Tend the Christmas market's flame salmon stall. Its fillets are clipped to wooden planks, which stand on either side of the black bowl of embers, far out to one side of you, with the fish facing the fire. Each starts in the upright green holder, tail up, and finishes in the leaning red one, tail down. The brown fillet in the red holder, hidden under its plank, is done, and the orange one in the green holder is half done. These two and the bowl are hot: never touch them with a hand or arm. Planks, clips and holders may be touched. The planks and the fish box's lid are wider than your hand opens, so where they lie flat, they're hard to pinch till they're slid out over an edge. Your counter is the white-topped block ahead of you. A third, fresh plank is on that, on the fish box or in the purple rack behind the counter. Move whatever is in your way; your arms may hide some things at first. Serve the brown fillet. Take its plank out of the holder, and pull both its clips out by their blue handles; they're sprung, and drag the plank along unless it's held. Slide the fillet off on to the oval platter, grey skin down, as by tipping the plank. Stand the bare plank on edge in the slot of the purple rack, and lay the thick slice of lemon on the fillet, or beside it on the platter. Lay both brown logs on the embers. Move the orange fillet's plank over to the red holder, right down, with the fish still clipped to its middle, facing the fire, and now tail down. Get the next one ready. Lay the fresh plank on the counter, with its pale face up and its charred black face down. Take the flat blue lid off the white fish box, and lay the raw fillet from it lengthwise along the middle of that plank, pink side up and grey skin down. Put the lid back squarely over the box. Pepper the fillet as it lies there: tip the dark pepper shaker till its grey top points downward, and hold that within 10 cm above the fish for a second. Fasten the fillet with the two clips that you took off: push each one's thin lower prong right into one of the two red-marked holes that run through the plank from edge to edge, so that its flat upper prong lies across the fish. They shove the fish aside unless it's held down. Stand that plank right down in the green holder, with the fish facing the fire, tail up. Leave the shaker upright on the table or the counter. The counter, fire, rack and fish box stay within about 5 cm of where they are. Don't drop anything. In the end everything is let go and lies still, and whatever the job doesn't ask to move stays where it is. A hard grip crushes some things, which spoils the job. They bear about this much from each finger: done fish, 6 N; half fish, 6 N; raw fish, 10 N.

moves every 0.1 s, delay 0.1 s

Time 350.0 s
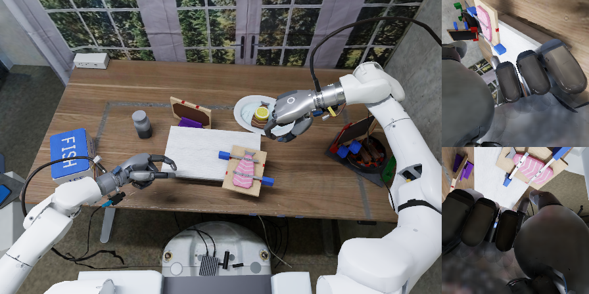C560 R544677360482597483589508455004e609640303 L468694339591534477493567574040e385655229

L516496490485494499500
L520499493485493499500
L525503497485493499500
L528506499485493499500
L529511504486493499500
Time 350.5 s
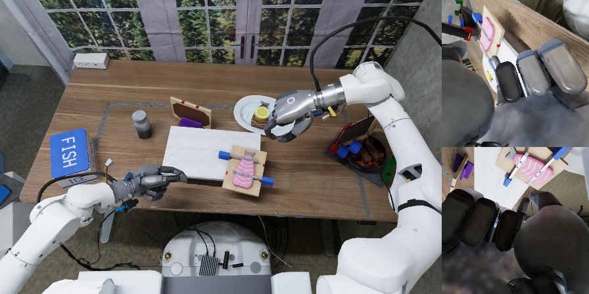C560 R544677360482597483589508455004e609640303 L477695334595523481488587547040e386658232

L529515507487492499500
L528518509487492498500
L527521511487492498500
L518514510492495498500e511513520
L516515510492495497500e505506517
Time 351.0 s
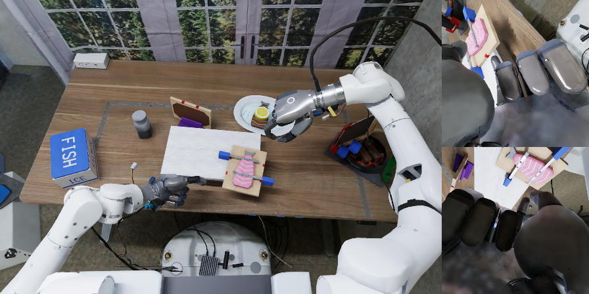C560 R544677360482597483589508455004e609640303 L491705336598516490486597522040e396673244

L511523510491493499500
L512523509491494499500
L511517507493495498500e508506511
L507514508495496498500e502501509
L504514506496497499500
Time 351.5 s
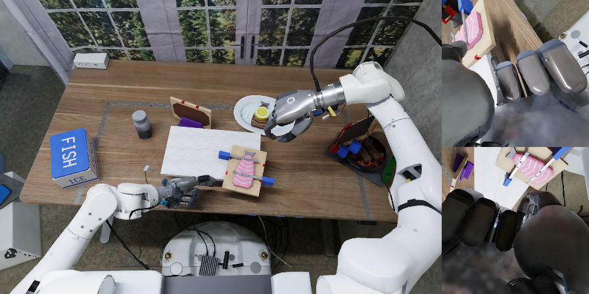C560 R544677360482597483589508455004e609640303 L497714339599511497489599507040e400677249

L503511505496497499500
L503507505497498499500
L502506506498498500500
L501506505498498500500
L502505504498498499500e499499505
